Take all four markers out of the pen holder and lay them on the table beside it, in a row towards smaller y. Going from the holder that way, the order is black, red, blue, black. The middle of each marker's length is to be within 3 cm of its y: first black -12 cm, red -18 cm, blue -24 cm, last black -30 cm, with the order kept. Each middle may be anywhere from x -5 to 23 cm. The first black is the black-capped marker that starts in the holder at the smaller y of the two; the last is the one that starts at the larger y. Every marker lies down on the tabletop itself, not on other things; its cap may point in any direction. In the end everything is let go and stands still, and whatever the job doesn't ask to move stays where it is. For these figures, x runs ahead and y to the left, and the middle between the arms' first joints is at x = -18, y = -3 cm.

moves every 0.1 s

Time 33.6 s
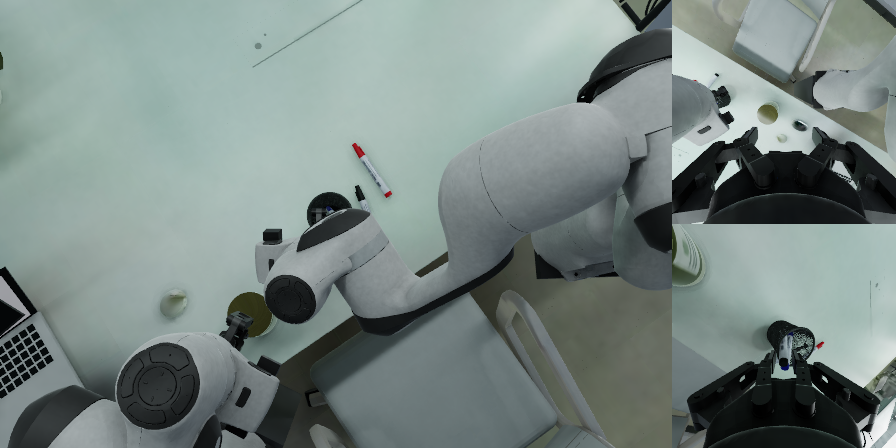C581 R497758288514591539498461592026e581629290 L461708234500600497455498411085e427651121

R500503502500500500473
R501503501500500500473
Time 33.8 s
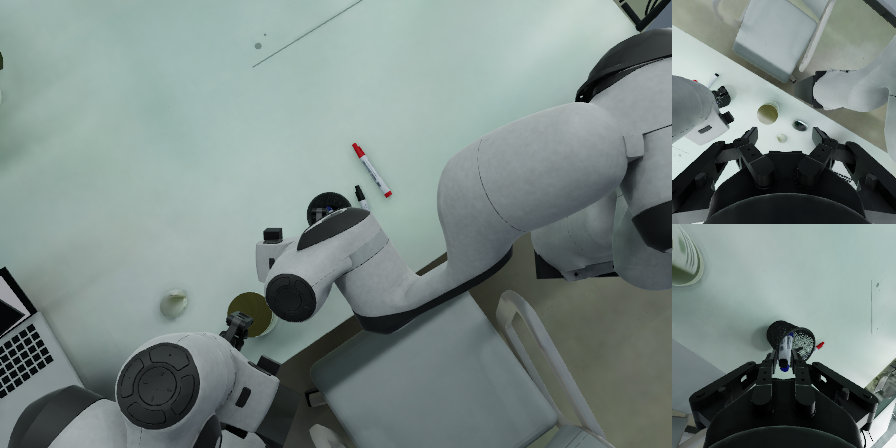C581 R497759289514591539498461592019e580629290 L461708234500600497455498411085e427651121

R500501500500500500476
R500501500500500500485
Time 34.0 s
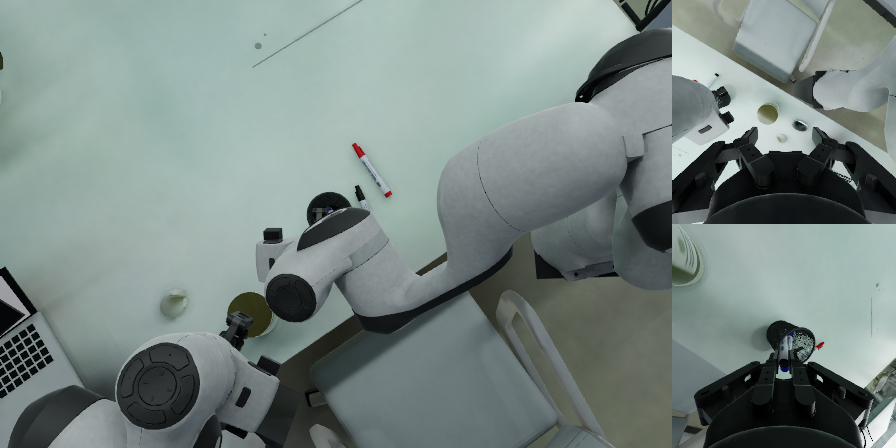C581 R497759289514591539498461592014e581629290 L461708234500600497455498411085e427651121

R501493498500500500486
R502486497500500500486
R505468494
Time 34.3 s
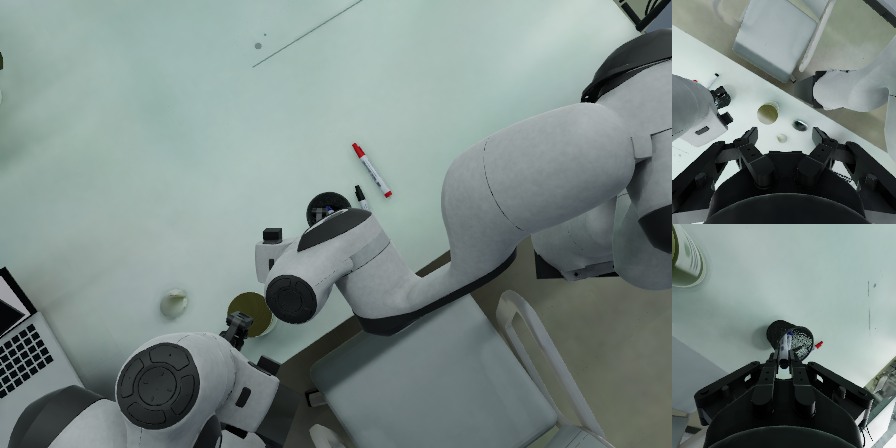C581 R497755288514591539498461592014e583628289 L461708234500600497455498411085e427651121

R508456492
R510452491
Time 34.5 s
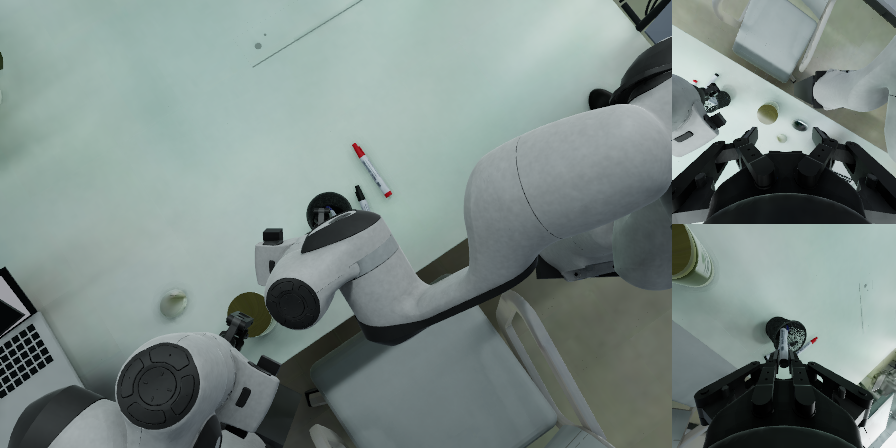C581 R498748287514591539498461592014e587626288 L461708234500600497455498411085e427651121

R510455491
R509458492
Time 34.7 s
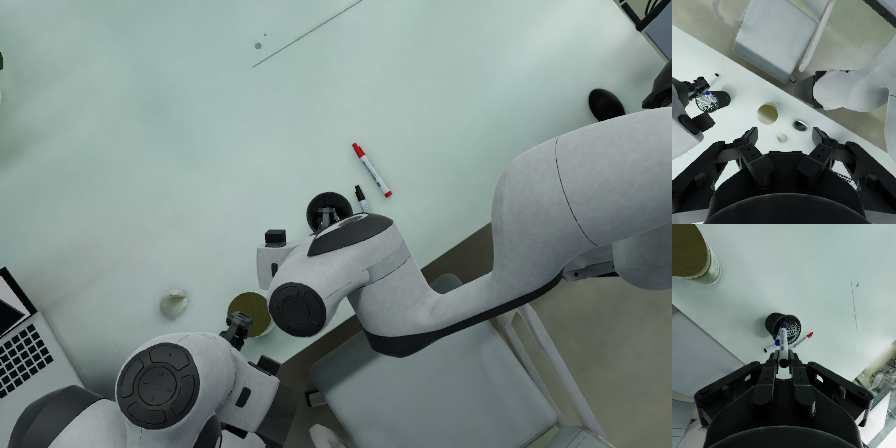C581 R500736285514591539498461592014e595623286 L461708234500600497455498411085e427651121

R508456492
R506473495
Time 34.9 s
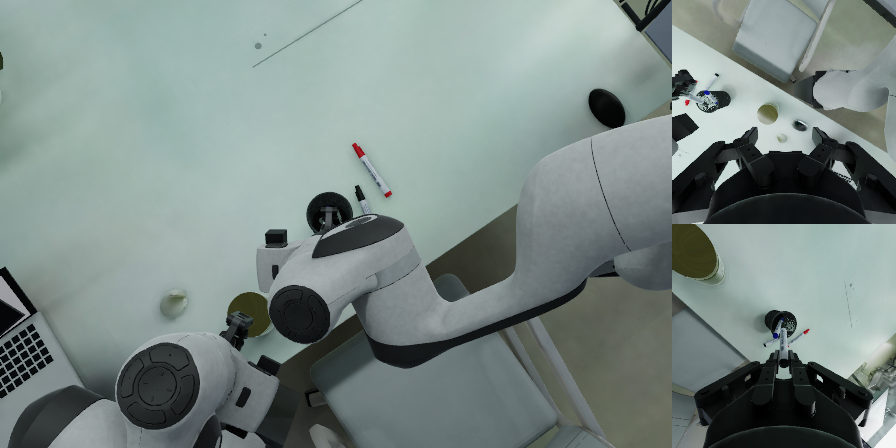C581 R501729284514591539498461592014e599622285 L461708234500600497455498411085e427651121

R504492498
R501506501
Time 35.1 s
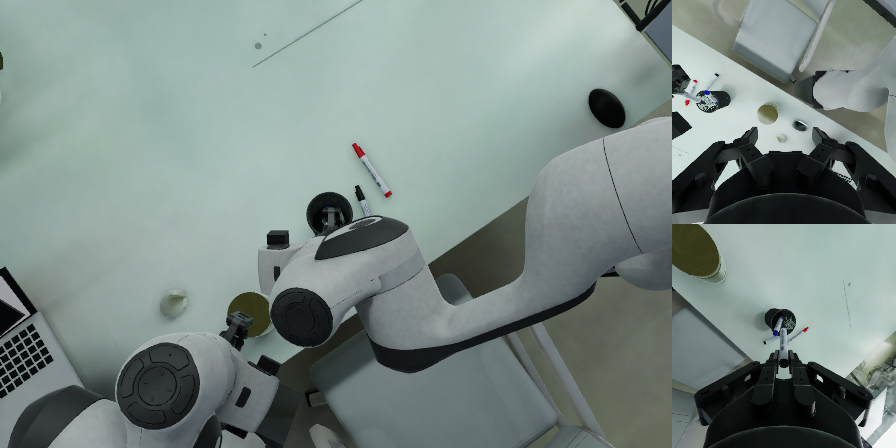C581 R502727283514591539498461592014e601622284 L461708234500600497455498411085e427651121

R499503501
R500498500
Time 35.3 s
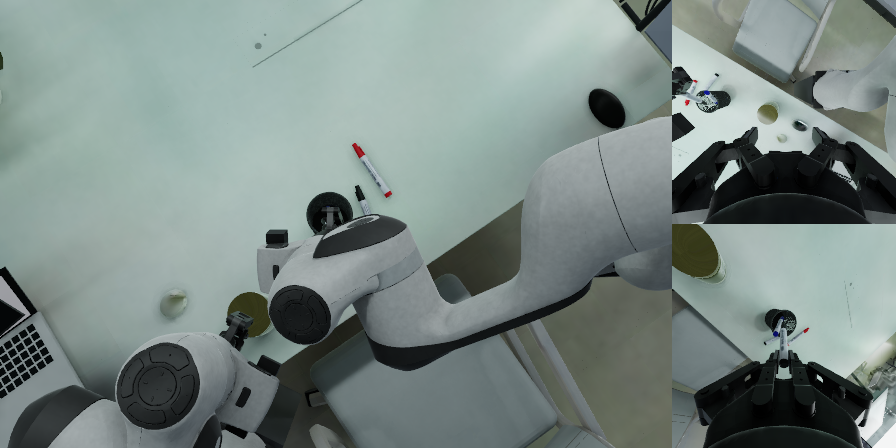C581 R502728283514591539498461592014e600622285 L461708234500600497455498411085e427651121

hold
hold
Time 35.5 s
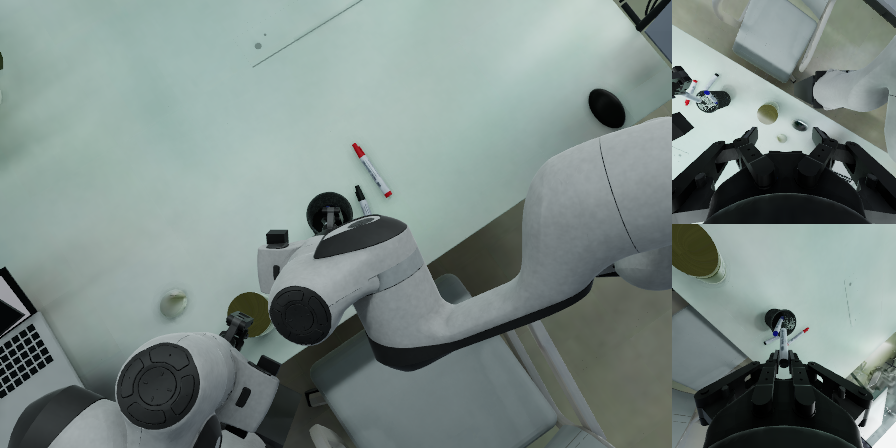C581 R502727283514591539498461592014e600622284 L461708234500600497455498411085e427651121

hold
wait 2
R510502516500508506490
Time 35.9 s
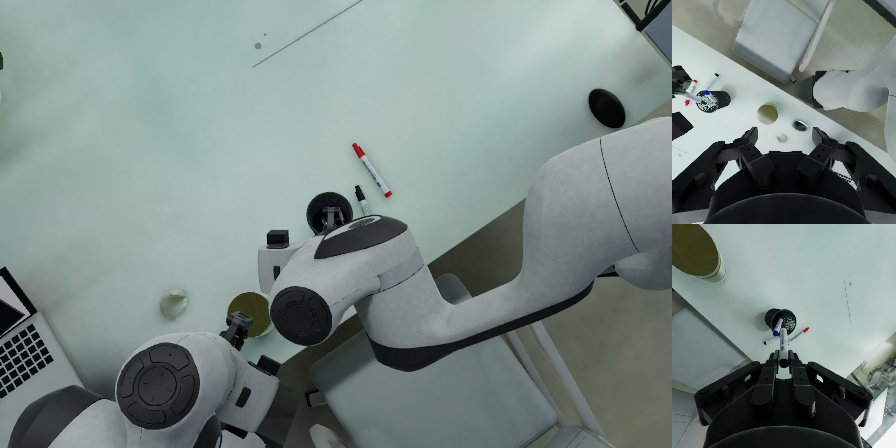C581 R502727284514591539501461592014e602621284 L461708234500600497455498411085e427651121

R520505532501517511490
R529511546503522515490
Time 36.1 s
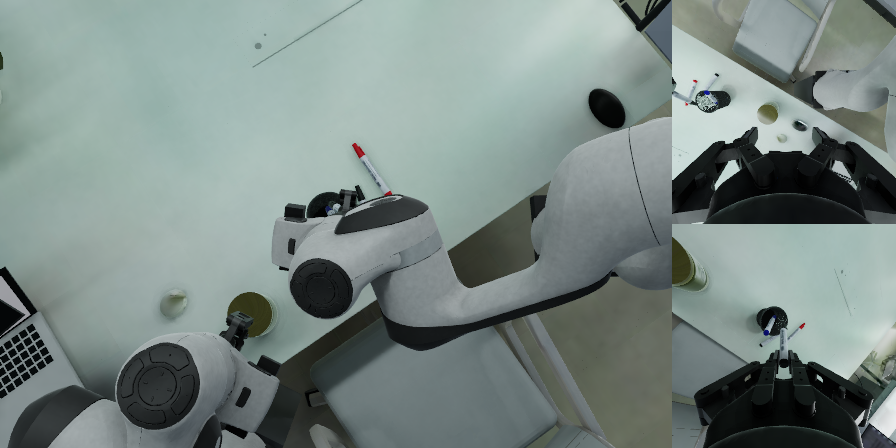C581 R508728292511592538518460590014e608620284 L461708234500600497455498411085e427651121

R530517545503524517490
R528523543503524517490
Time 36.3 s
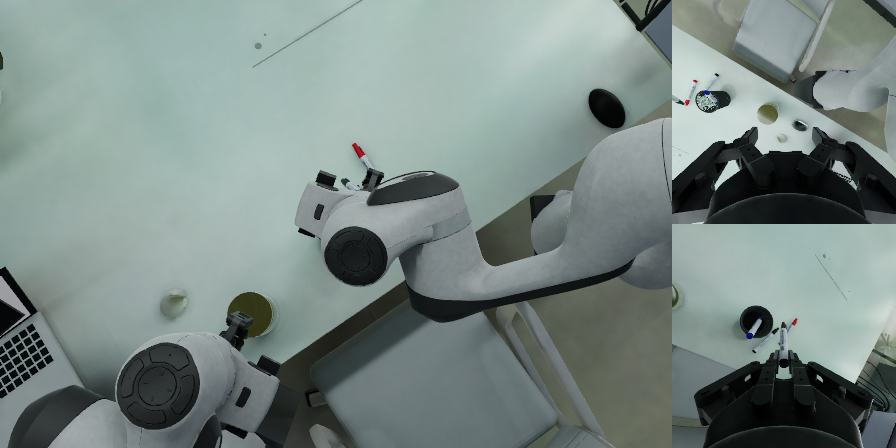C581 R512731299509592539534461585014e614620283 L461708234500600497455498411085e427651121

R528525544503524517490
R526528542503524517490
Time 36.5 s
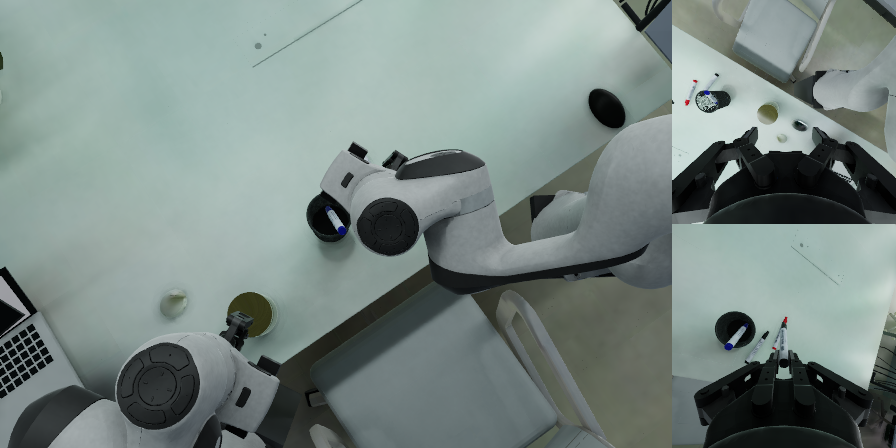C581 R520737311504592540559466573014e621620281 L461708234500600497455498411085e427651121

R524530540503523517490
R524534539503524517490
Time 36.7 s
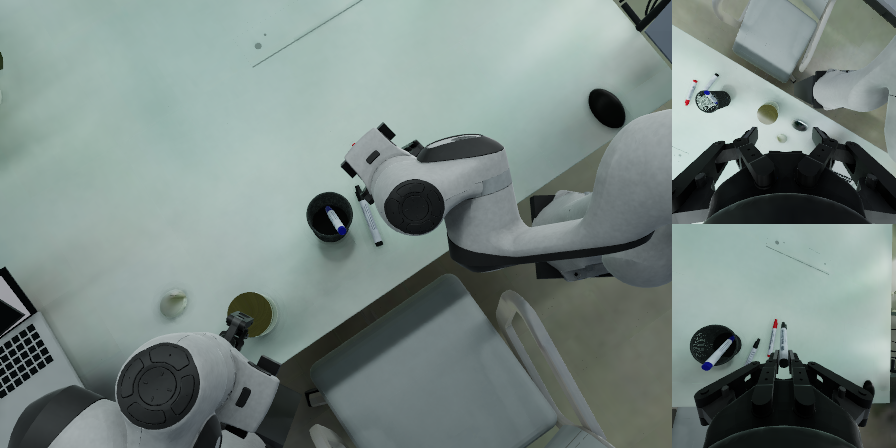C581 R526744319500591541575472560014e622620280 L461708234500600497455498411085e427651121

R523536538504524517490
R521540534504524517490
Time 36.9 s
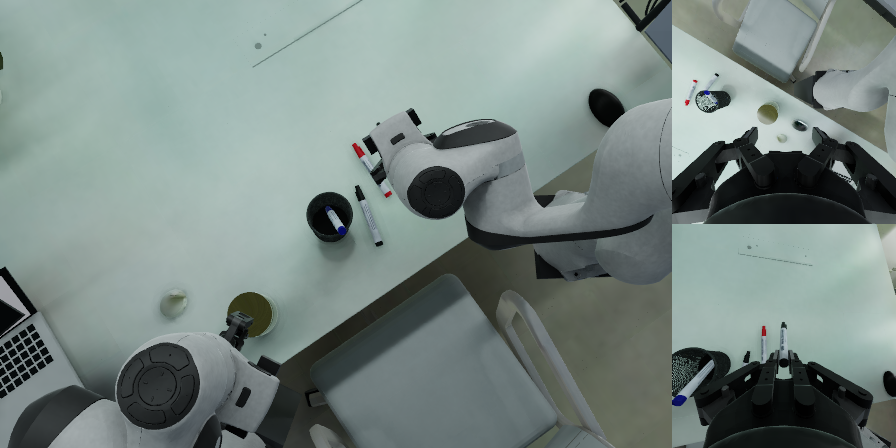C581 R532751327497590544588481544014e619620280 L461708234500600497455498411085e427651121

R519543531503524517490
R515544526503522516490
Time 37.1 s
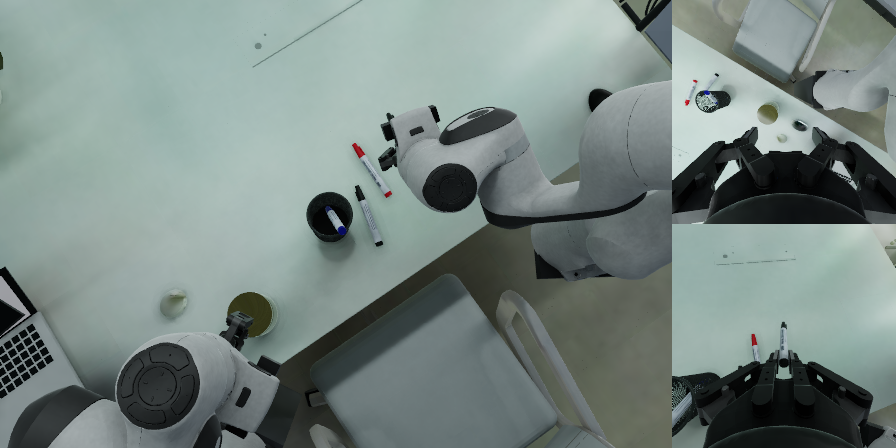C581 R536759332496588547595489529014e613620284 L461708234500600497455498411085e427651121

R514544523503522515490e456504546
R511544514502515511490e459508551
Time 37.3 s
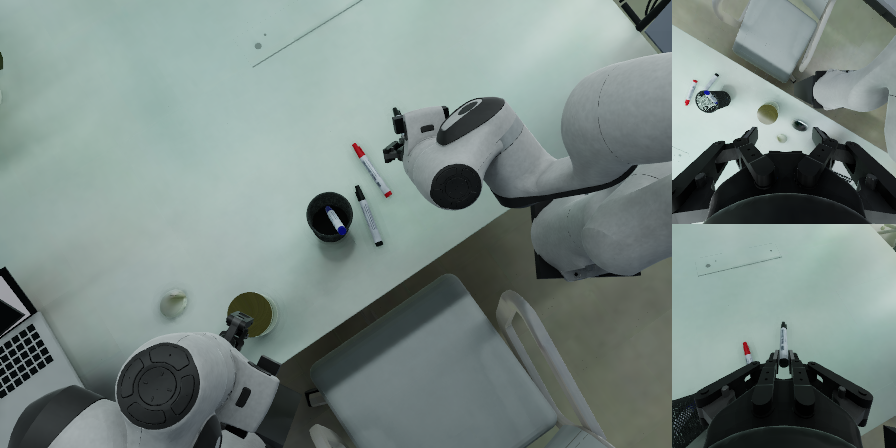C581 R538766336495587549598496517014e606621291 L461708234500600497455498411085e427651121

R510546511501508506490e459512553
R508543508500503503490e463514547
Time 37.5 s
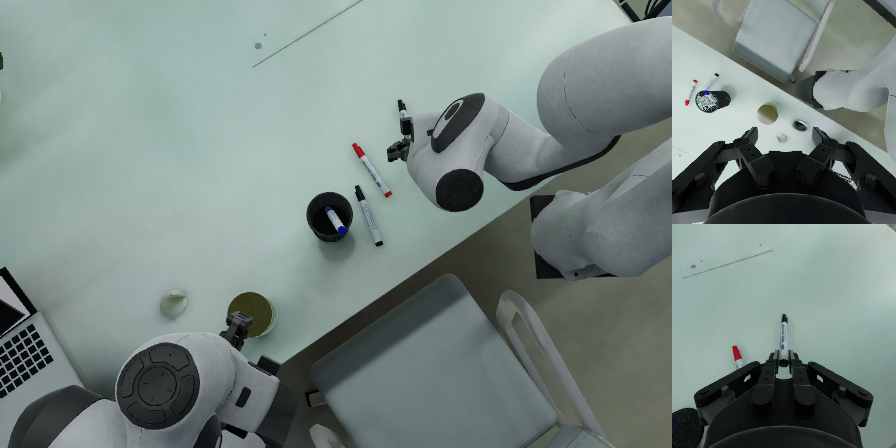C581 R541775338494586550599499513015e599623300 L461708234500600497455498411085e427651121

R503534503
R498518500
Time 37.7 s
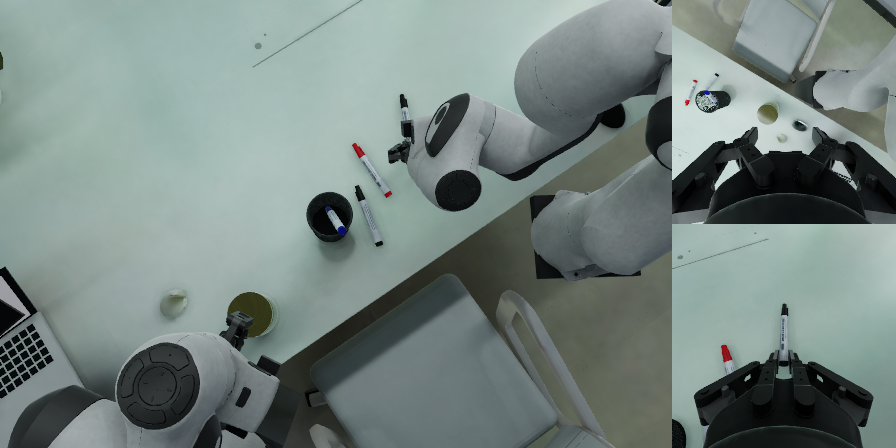C581 R542781338494586550599500512015e594625307 L461708234500600497455498411085e427651121

R499513499
R499509498500499500514
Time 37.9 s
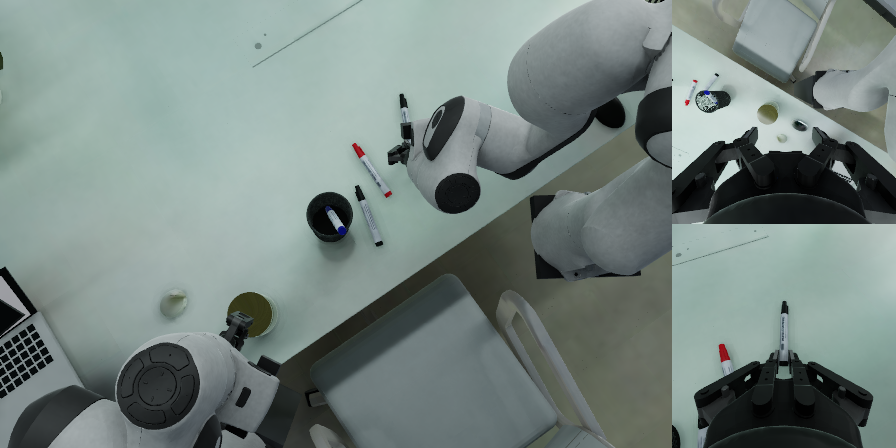C581 R542783338493586550599500512015e592626309 L461708234500600497455498411085e427651121

R499506499499499500511
R499503499499500500511
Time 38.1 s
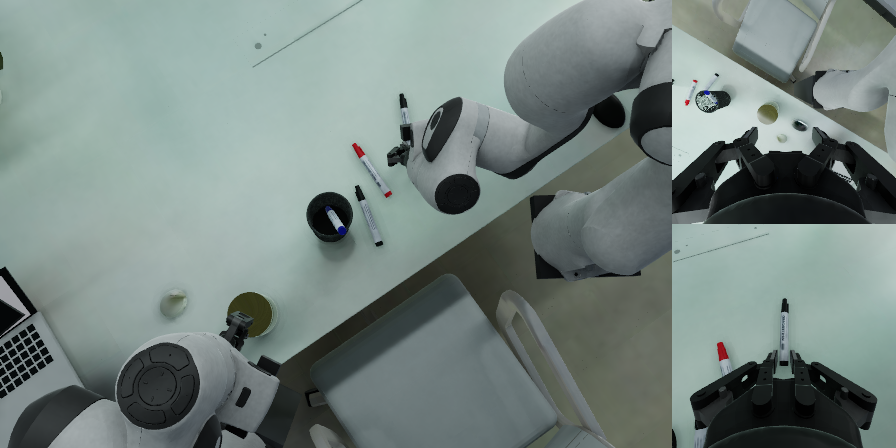C581 R542783338493586550599500513024e592627309 L461708234500600497455498411085e427651121

R499502499500500500505
R499502499
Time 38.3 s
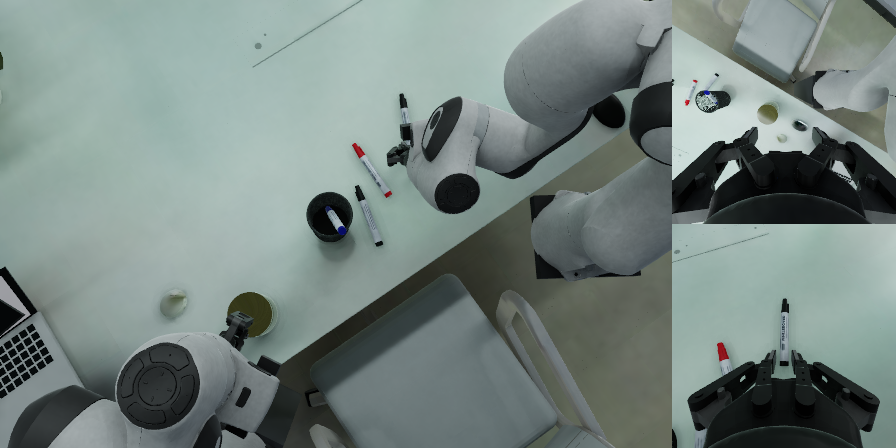C581 R542783338493586550599500513026e591627310 L461708234500600497455498411085e427651121

R499502499
hold
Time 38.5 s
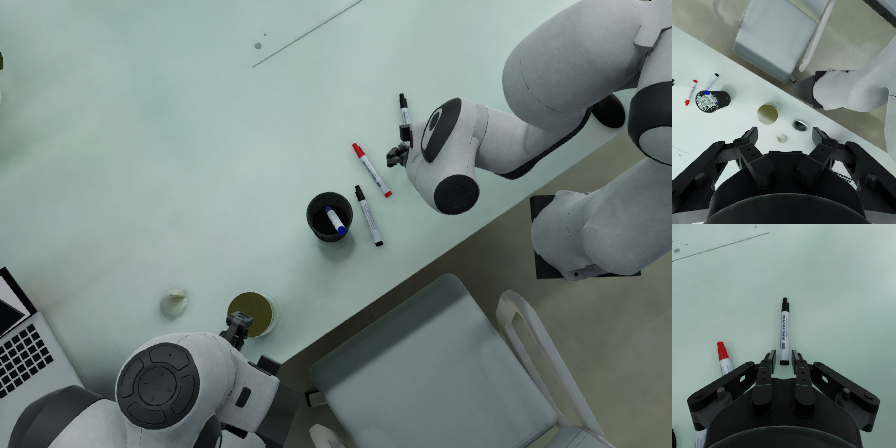C581 R541784338493586550599500513026e591627310 L461708234500600497455498411085e427651121

hold
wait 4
R497487497497500499500
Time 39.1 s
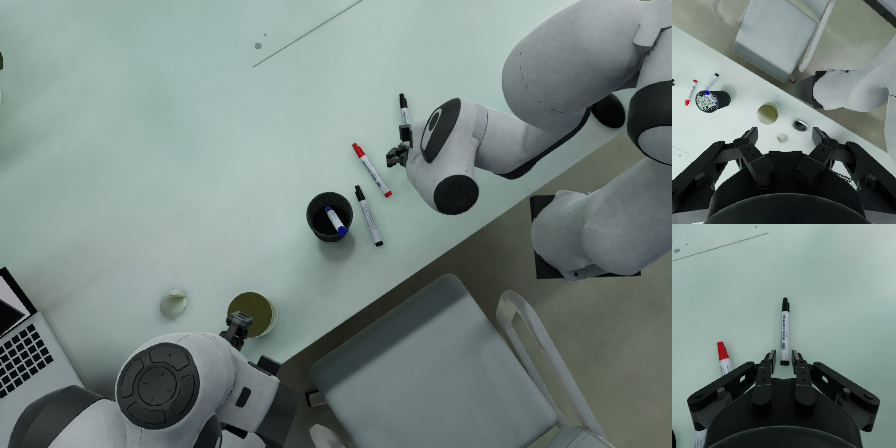C581 R541784338493586550599500513026e591627310 L461708234500600497455498411085e427651121

R495474494495499499500
R487461486488496497500
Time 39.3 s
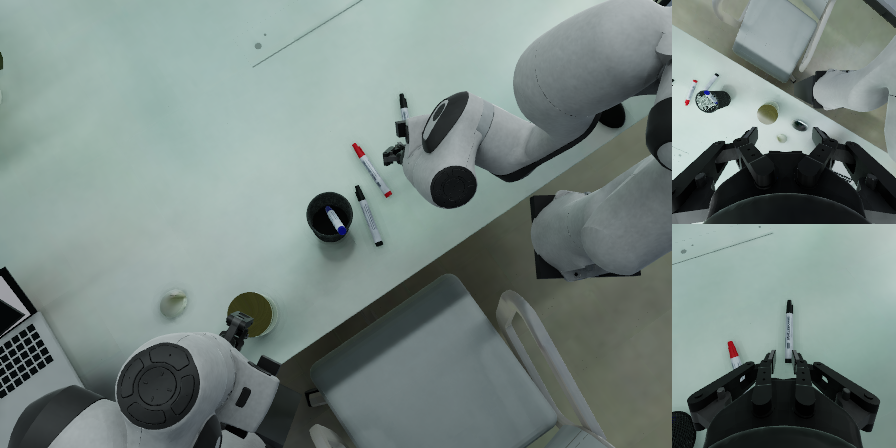C581 R539778336493589545599500514026e596624305 L461708234500600497455498411085e427651121

R484461478483495495500
R476466469478494493500e528490462
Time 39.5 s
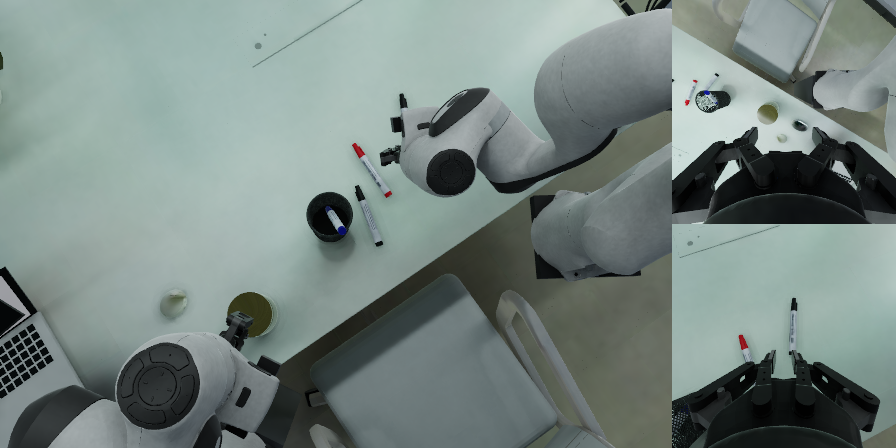C581 R537773333496593537599498517026e601622299 L461708234500600497455498411085e427651121

R468462465476493493500e526493464
R462460456473492493500e522494469
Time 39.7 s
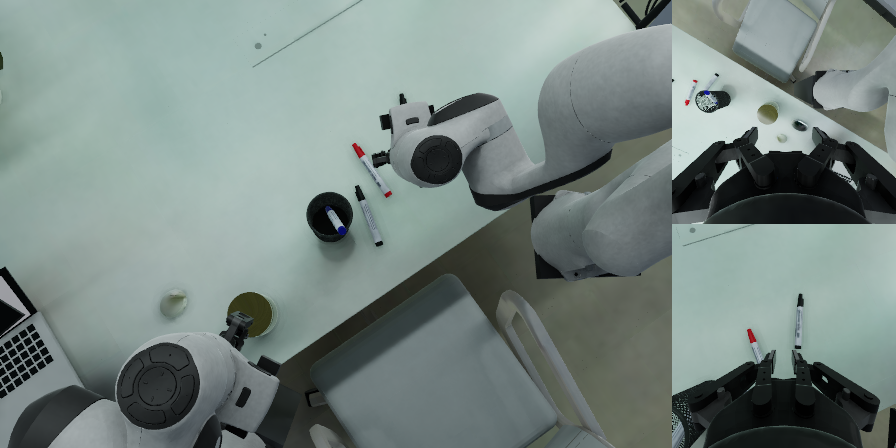C581 R533769330498595530598496519026e603621295 L461708234500600497455498411085e427651121

R457457449469491492500e517496477
R452457441464490492500e507498488
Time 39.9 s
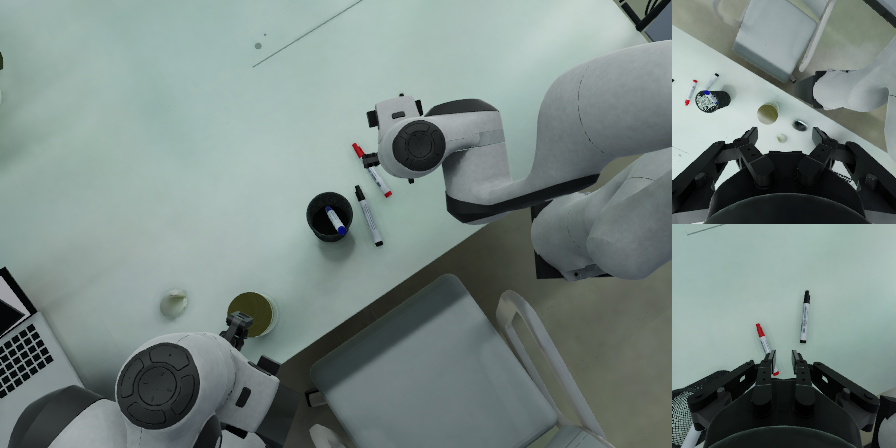C581 R529765327502598522598493521026e604621292 L461708234500600497455498411085e427651121

R448459432461489492500e496501497
R446461425459488493500
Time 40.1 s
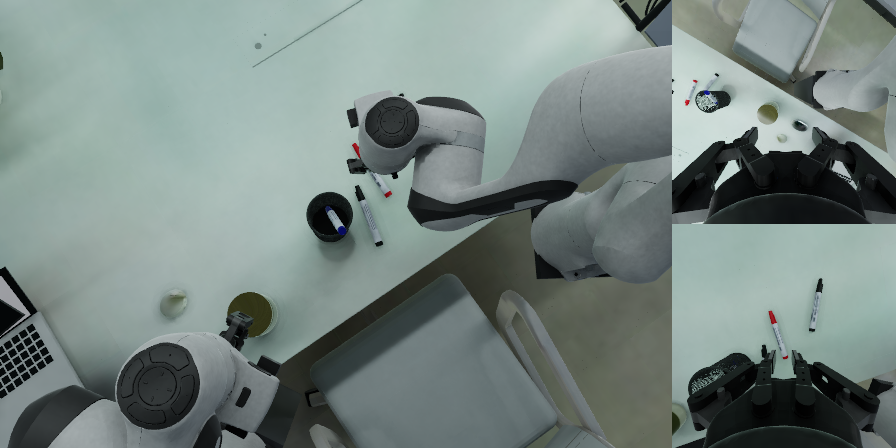C581 R522759318506600504596493527026e603621292 L461708234500600497455498411085e427651121

R446466427461489494500
R454475443469492495500
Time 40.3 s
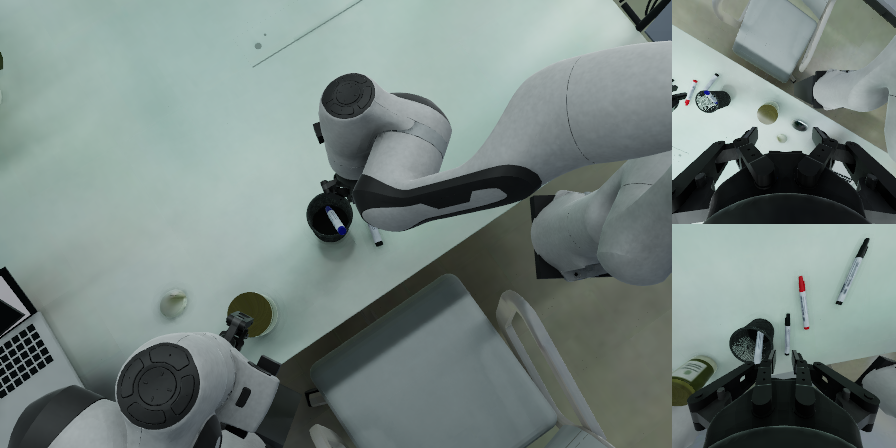C581 R510752303511597478594497535026e598622294 L461708234500600497455498411085e427651121

R468487467480495495500
R484500482489496496500
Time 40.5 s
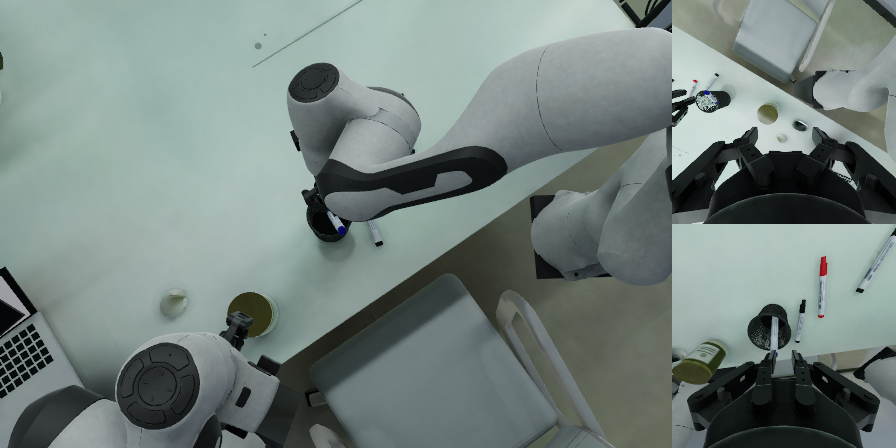C581 R505751298515593468592498538026e592624297 L461708234500600497455498411085e427651121

R486500481490497498500
R491499490495499500500
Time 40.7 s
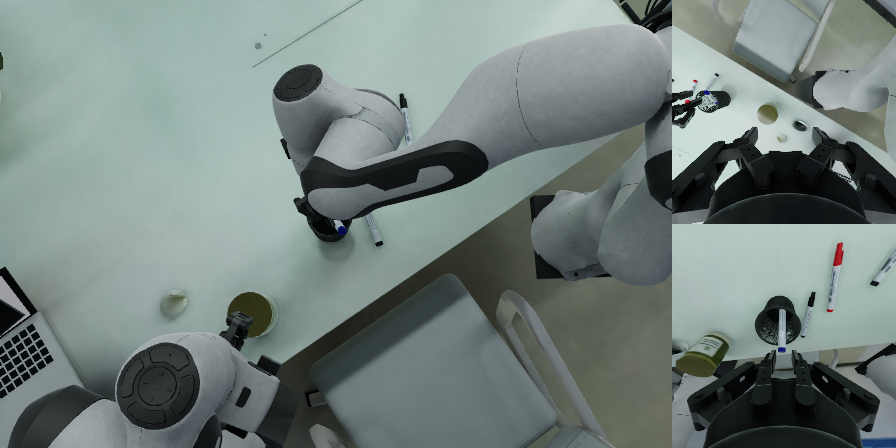C581 R503751295517591463592499540026e589626299 L461708234500600497455498411085e427651121

R497499497
hold
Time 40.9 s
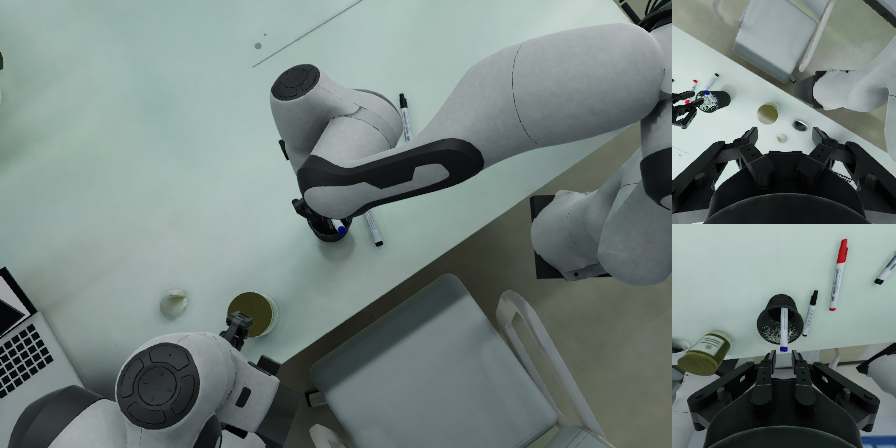C581 R502751294517591462592499540026e588626299 L461708234500600497455498411085e427651121

hold
hold
hold
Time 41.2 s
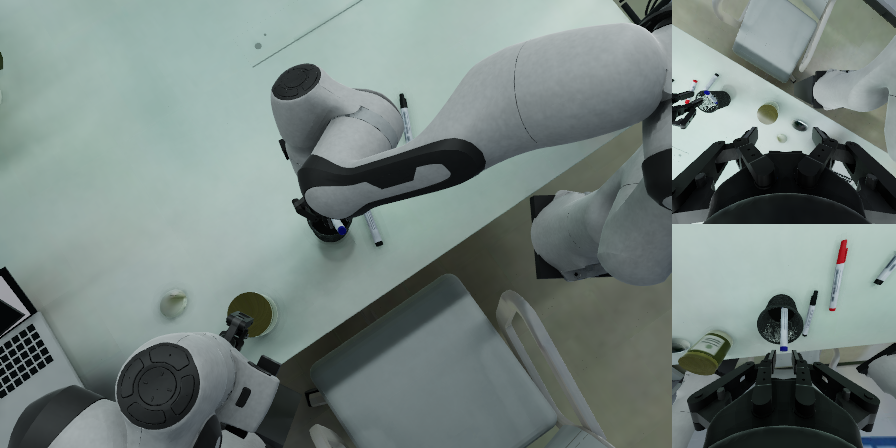C581 R502751294517591462592500540026e589626299 L461708234500600497455498411085e427651121

hold
hold
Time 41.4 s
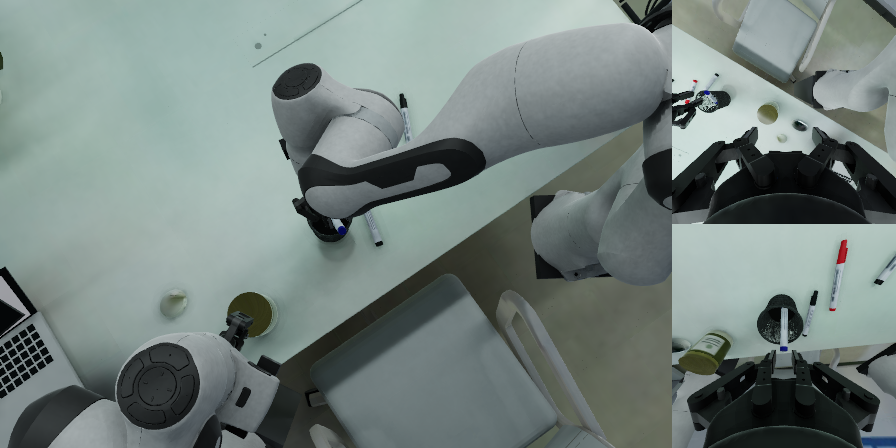C581 R502751294517591462592500540026e589626299 L461708234500600497455498411085e427651121

hold
R501509497503498500500
R502518494506495500500
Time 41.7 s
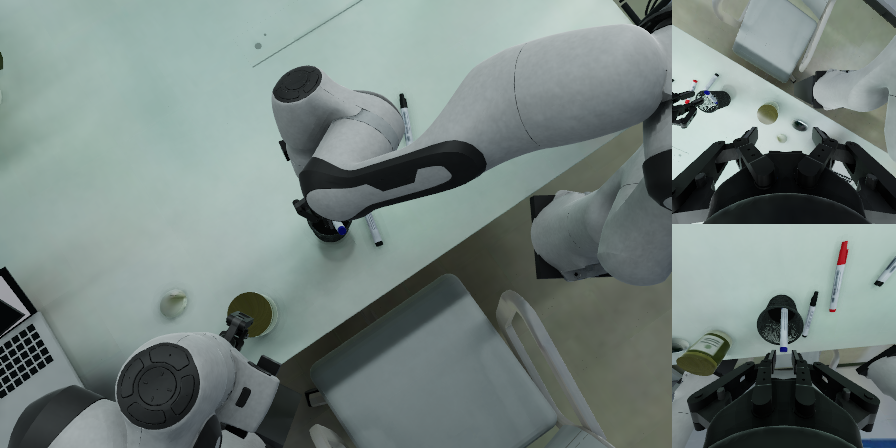C581 R503753294517592464591499542026e588626299 L461708234500600497455498411085e427651121

R503522492507494499500
R502519494507495499500
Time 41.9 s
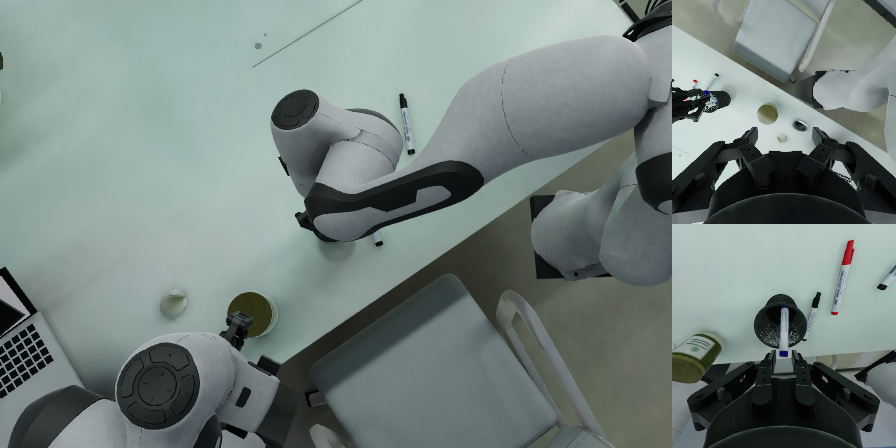C581 R503757292519593470589497546026e586627298 L461708234500600497455498411085e427651121

R501511500504498500500
R501508500
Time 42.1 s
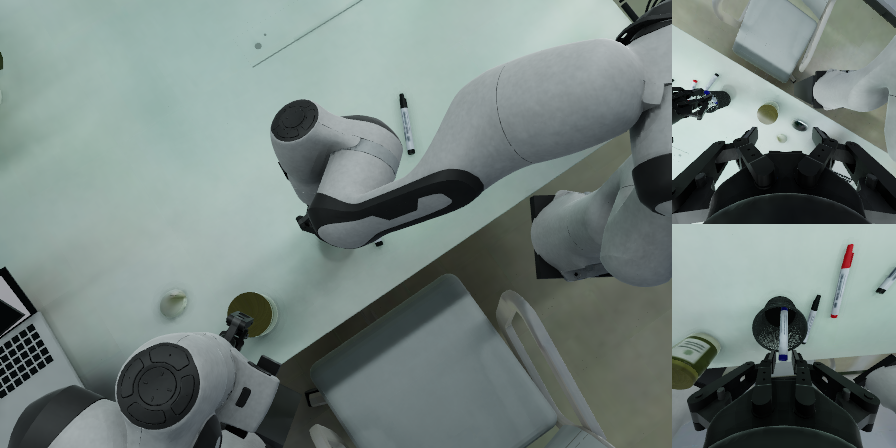C581 R504759292520594472588495547026e586627298 L461708234500600497455498411085e427651121

R500505499500500500474
R499503500500500499474
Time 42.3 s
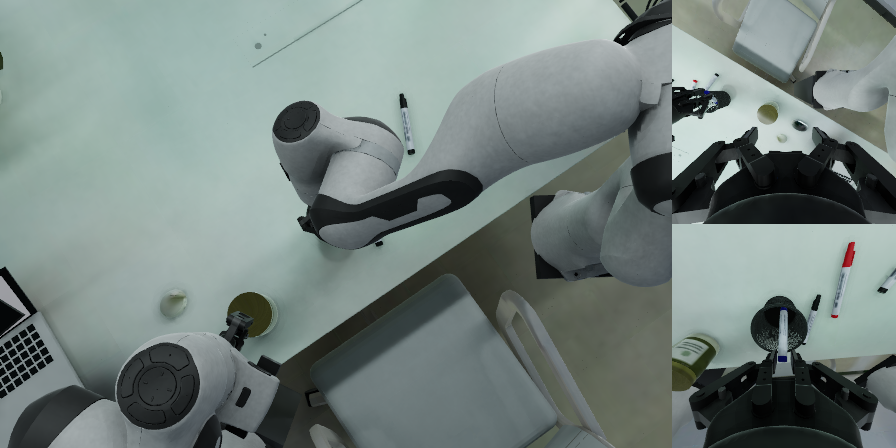C581 R504760291520594472588496547019e585627298 L461708234500600497455498411085e427651121

R499501500500500499477
R499501500500500500485
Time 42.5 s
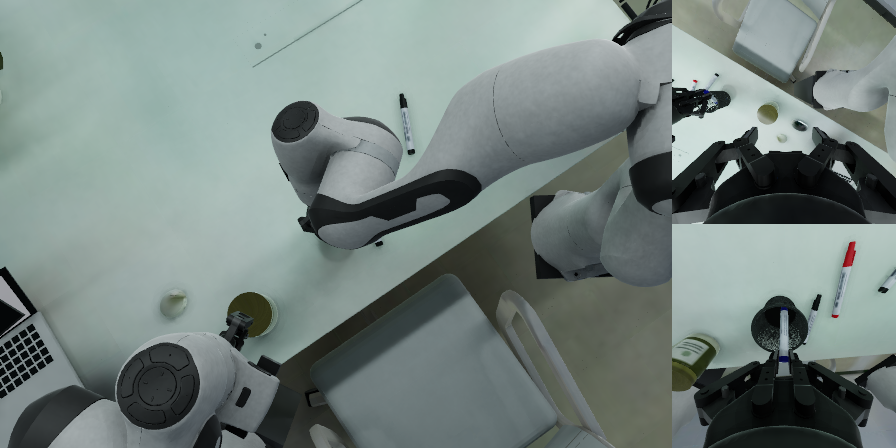C581 R504760291520594472588495547015e585627298 L461708234500600497455498411085e427651121

R500493498500500500485
R501486496500500500485
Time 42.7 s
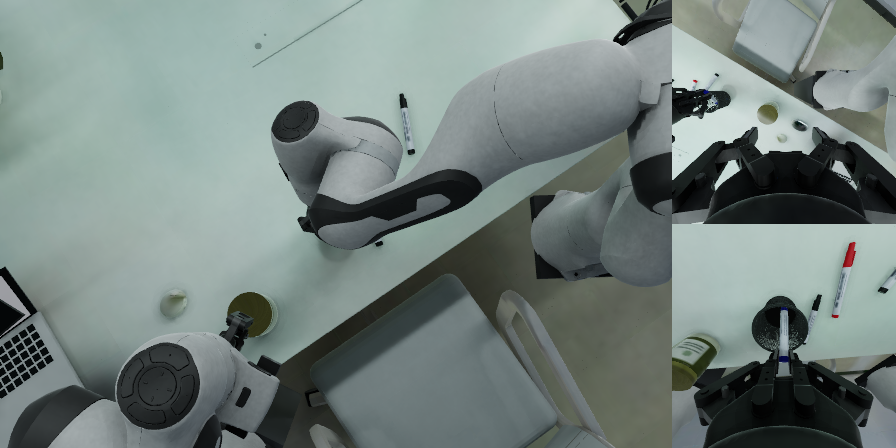C581 R504759291520594472588496547015e586627298 L461708234500600497455498411085e427651121

R504469491
R506458488
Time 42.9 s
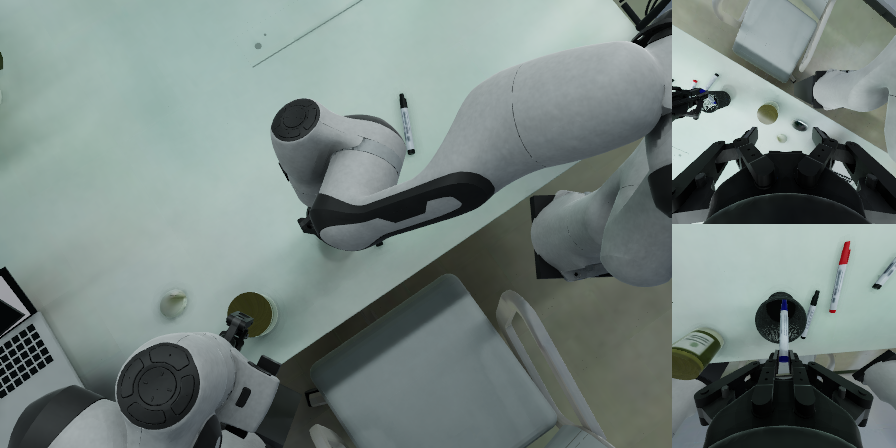C581 R504752289519594472588496547015e590625296 L461708234500600497455498411085e427651121

R507453487
R507455488
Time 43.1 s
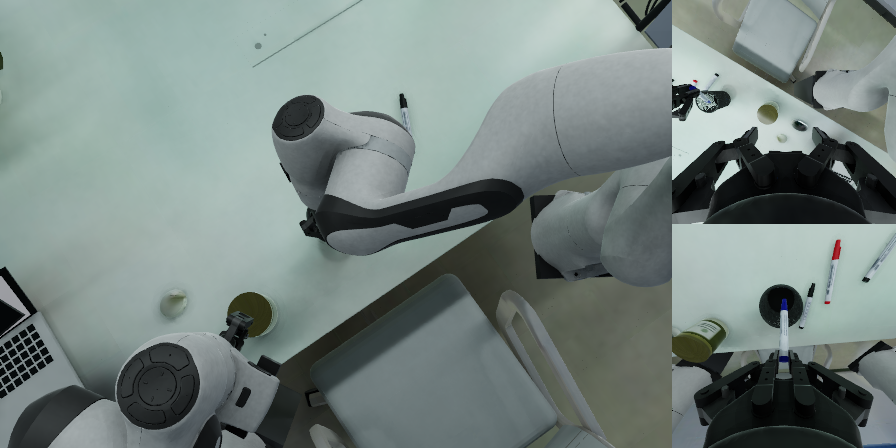C581 R506742287519594472588496547015e597623292 L461708234500600497455498411085e427651121

R506457488
R506456488
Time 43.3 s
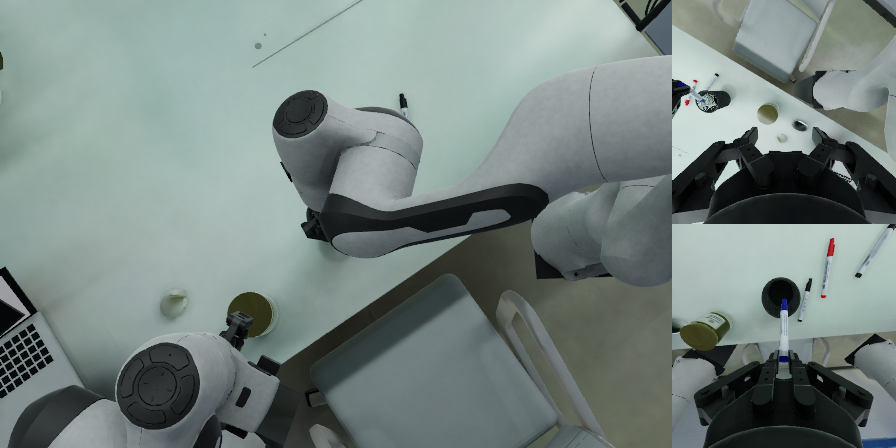C581 R507733284519594472588496547015e602621290 L461708234500600497455498411085e427651121

R504473492
R502492497
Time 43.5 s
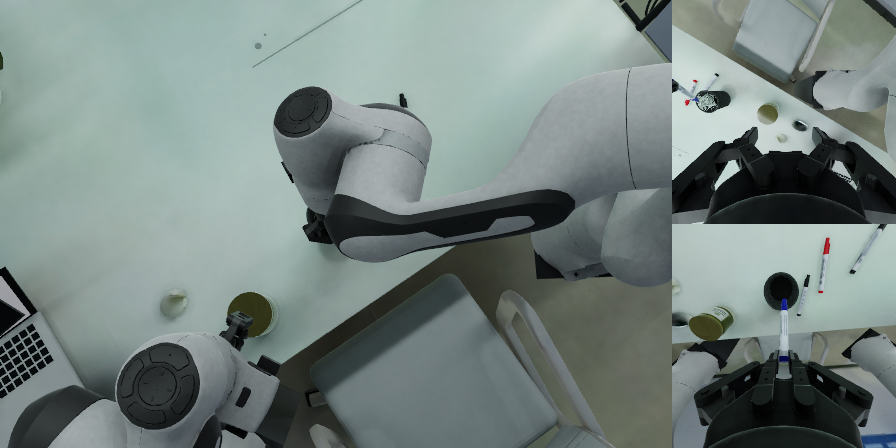C581 R508728283519594472588496547015e605621288 L461708234500600497455498411085e427651121

R500506501
R498504501
